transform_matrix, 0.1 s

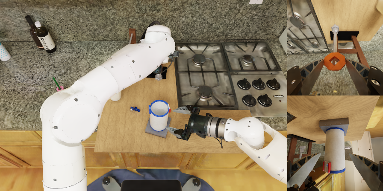R 392 -83 140, 39 82 -42, -90 43 -1, 84. L 641 -37 255, 65 -5 -75, 9 100 1, 51. Camera -3 -2 877, 57 4 -82, 3 -100 -3
right matrix: -0.175 -0.903 0.393 0.392 -0.385 0.430 0.816 -0.083 -0.906 -0.008 -0.423 0.140; gripper: 0.084
left matrix: -0.751 0.091 0.654 0.641 0.074 0.996 -0.054 -0.037 -0.656 0.008 -0.755 0.255; gripper: 0.051

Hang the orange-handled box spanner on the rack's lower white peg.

right matrix: -0.177 -0.903 0.392 0.392 -0.385 0.430 0.816 -0.084 -0.906 -0.006 -0.424 0.140; gripper: 0.085
left matrix: -0.750 0.101 0.654 0.647 0.082 0.995 -0.060 -0.037 -0.657 0.008 -0.754 0.251; gripper: 0.010
